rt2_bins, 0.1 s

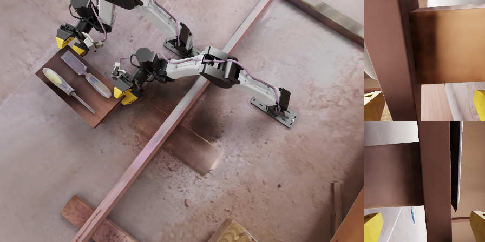R 313 -583 106, 99 13 -1, 2 -5 100, 84. L 344 -292 99, 100 -5 -1, -1 4 -100, 85. Camera 411 41 954, -15 -10 -98, -57 82 0

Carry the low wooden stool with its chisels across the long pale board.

0 128 128 128 128 128 128 26 128 128 128 128 128 128 24
